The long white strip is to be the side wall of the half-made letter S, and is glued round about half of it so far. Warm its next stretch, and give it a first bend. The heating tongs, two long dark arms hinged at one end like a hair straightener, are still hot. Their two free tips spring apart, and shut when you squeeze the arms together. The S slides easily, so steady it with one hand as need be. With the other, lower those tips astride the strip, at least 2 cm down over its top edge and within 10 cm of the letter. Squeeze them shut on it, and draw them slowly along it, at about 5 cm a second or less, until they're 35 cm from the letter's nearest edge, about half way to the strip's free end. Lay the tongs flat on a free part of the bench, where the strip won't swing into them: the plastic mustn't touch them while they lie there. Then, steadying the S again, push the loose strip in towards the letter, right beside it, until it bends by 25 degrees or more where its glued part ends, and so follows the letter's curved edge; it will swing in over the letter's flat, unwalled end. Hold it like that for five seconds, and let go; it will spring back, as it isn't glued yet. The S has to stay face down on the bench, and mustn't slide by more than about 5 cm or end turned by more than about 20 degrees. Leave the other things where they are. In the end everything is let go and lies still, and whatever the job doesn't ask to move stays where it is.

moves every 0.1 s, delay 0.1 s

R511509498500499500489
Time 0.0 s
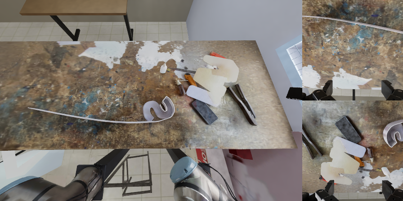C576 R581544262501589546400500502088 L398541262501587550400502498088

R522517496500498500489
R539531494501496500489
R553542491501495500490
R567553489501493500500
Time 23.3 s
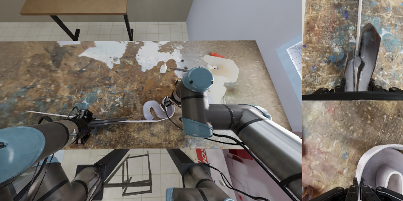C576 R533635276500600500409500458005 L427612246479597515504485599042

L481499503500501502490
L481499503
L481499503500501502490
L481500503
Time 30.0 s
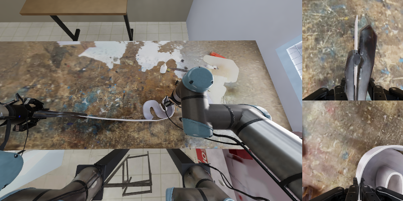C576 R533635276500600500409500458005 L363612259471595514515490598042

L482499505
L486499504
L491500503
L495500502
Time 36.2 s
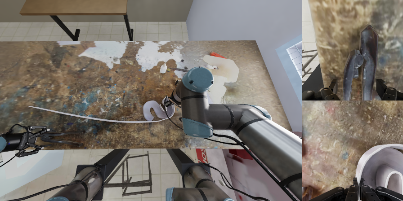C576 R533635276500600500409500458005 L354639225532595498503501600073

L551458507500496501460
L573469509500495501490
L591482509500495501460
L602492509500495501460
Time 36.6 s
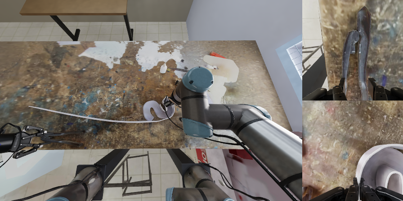C576 R533635276500600500409500458005 L364629227531595499500501600039

L607497510500495501468
L609500509501495501468
L611501509500495501475
L611501509500495501490
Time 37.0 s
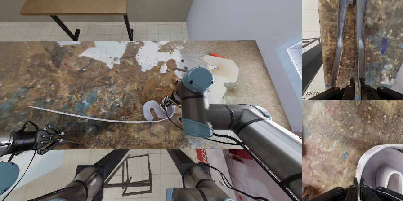C576 R533635276500600500409500458005 L389627229530595500496501600007

L612501509500494501500
L611502509500494501500
L612502509500494501500
L612501509500495500500
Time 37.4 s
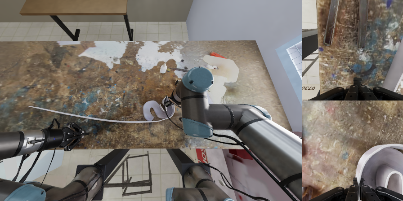C576 R533635276500600500409500458005 L415628232528596502491501600000

L612501509500495500500
L612501508500495500500
L612501508500495501500
L613501508500495501500
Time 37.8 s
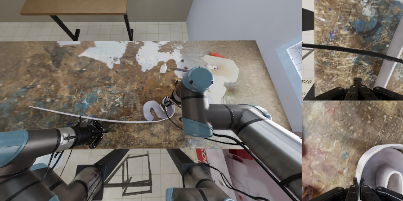C576 R533635276500600500409500458005 L442628235528596503487501599000

L614502509500494501500
L614504509500494501500
L613509509500494501500
L613513509500495501500
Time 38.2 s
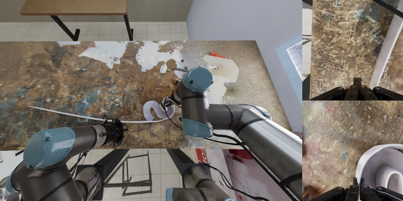C576 R533635276500600500409500458005 L468629237526596504482501598000

L607516509500495501500
L601518509500495501500
L583516507501496501500
L568514506501497500500
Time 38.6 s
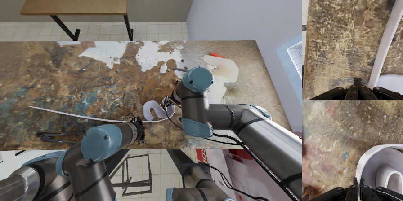C576 R533635276500600500409500458005 L493632239525597505478501598000

L544510507501501500500
L524506509500505500500
L509503512500509500500
L500501514500512500500
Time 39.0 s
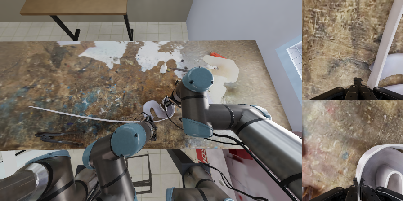C576 R533635276500600500409500458005 L506635241525597506478500598000

L496500515500513500500
L495500516500514500500
L495500516500514500500
L495500516500514500500
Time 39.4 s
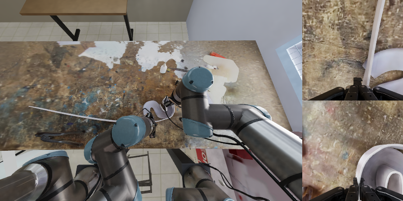C576 R533635276500600500409500458005 L505635244525597503488500599000

L496500516500513500500
L497499516500513500500
L498499516500512500500
L499499516500512500500
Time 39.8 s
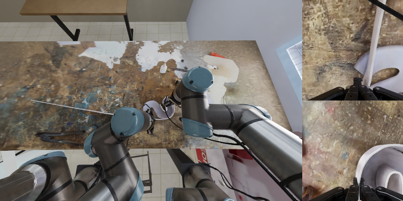C576 R533635276500600500409500458005 L504635248525597500499500600000

L500499515500511500500
L500500514500510500500
L501500512500509500500
L501500510500508500500
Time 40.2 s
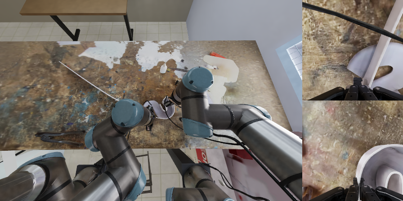C576 R533635276500600500409500458005 L504635252525597498509500600000

L501500508500506500500
L501499507500505499500
L501499505500503499500
L501499503
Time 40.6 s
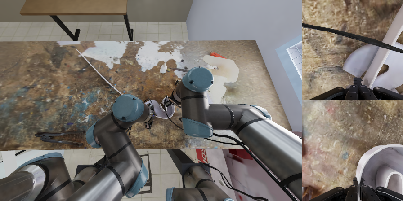C576 R533635276500600500409500458005 L504635254525597496514500599000

L501499502
hold
hold
hold
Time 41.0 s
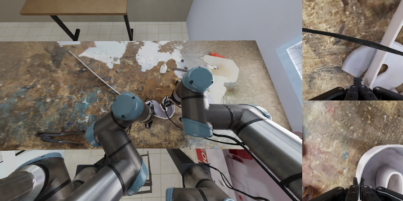C576 R533635276500600500409500458005 L504635254526597496516500599000

hold
hold
hold
hold
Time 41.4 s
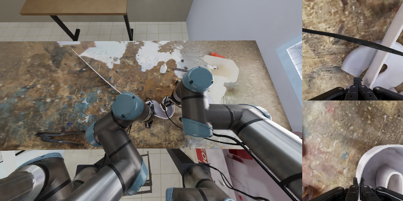C576 R533635276500600500409500458005 L504635254526597496516500599000

hold
hold
hold
hold
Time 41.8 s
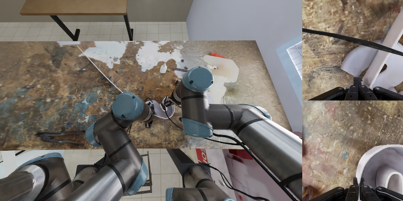C576 R533635276500600500409500458005 L504635254526597496516500599000

hold
hold
hold
hold
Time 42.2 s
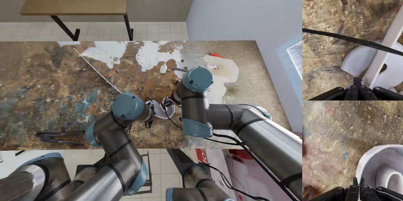C576 R533635276500600500409500458005 L504635254526597496516500599000

hold
hold
hold
hold
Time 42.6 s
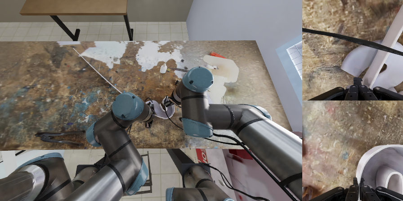C576 R533635276500600500409500458005 L504635254526597496516500599000

hold
hold
hold
hold
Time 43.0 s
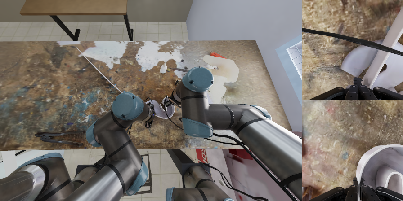C576 R533635276500600500409500458005 L504635254526597496516500599000

hold
hold
hold
hold
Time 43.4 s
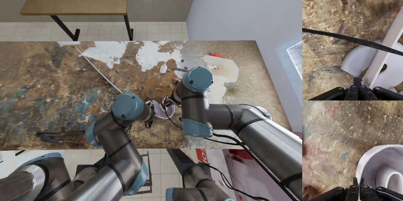C576 R533635276500600500409500458005 L504635254526597496516500599000

hold
hold
hold
hold
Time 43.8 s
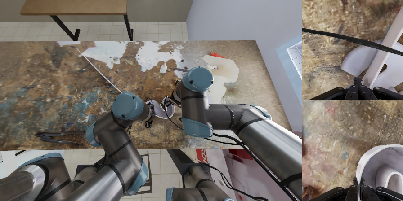C576 R533635276500600500409500458005 L504635254526597496516500599000

hold
hold
hold
hold
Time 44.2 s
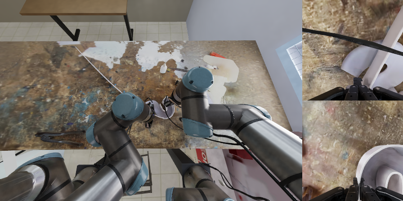C576 R533635276500600500409500458005 L504635254526597496516500599000

hold
hold
hold
hold
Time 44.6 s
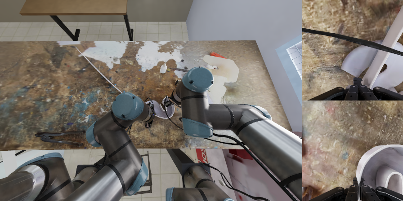C576 R533635276500600500409500458005 L504635254526597496516500599000

hold
hold
hold
hold
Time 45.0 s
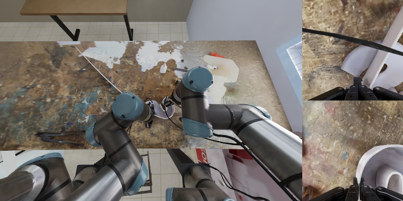C576 R533635276500600500409500458005 L504635254526597496516500599000

hold
hold
hold
hold
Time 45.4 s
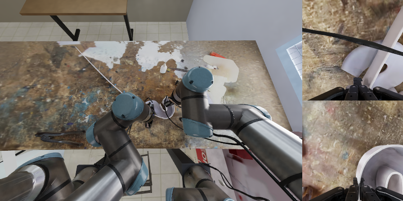C576 R533635276500600500409500458005 L504635254526597496516500599000

hold
hold
hold
hold
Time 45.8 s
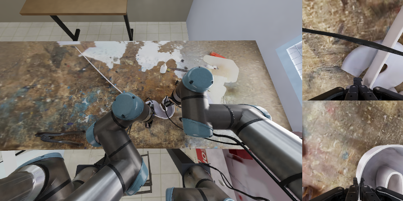C576 R533635276500600500409500458005 L504635254526597496516500599000

hold
hold
hold
hold
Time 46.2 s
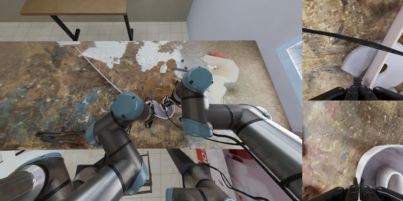C576 R533635276500600500409500458005 L504635254526597496516500599000

hold
hold
hold
hold
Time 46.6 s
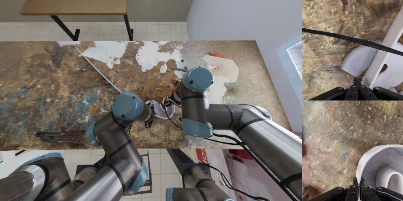C576 R533635276500600500409500458005 L504635254526597496516500599000

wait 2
L500500499500499500500
L500500498
L499500495500496500500
L499500493500495500500
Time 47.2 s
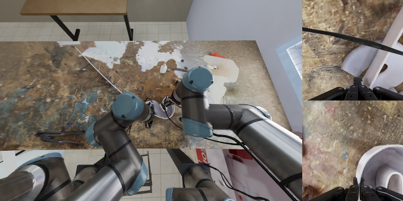C576 R533635276500600500409500458005 L504635254526597496515500599000

L500500490500493500500
L500500489500491500500
L501500487500490500500
L501500486500489500500
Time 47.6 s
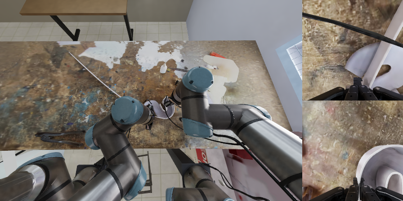C576 R533635276500600500409500458005 L504635252526597497510500600000

L502500486500489500500
L502500486500489500500
L502500486500489500500
L503500487500490500500
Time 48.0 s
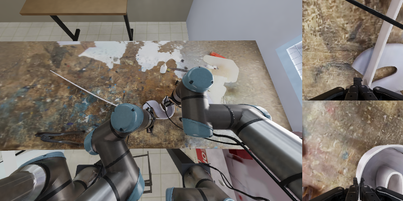C576 R533635276500600500409500458005 L504635249526597500501500600000

L503500488500491500500
L503500489500492500500
L503501491500493500500
L502501492500494500500
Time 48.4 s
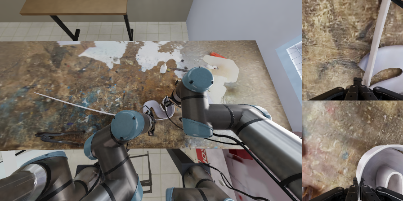C576 R533635276500600500409500458005 L505635246526597502493500600000

L502501493500495500500
L502500494500496500500
L503497493500497500500
L504494491
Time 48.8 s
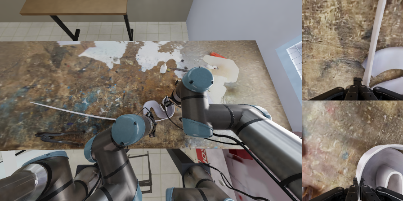C576 R533635276500600500409500458005 L505635245526597503489500599000

L505486490
L505480489
L504472491
L504466493
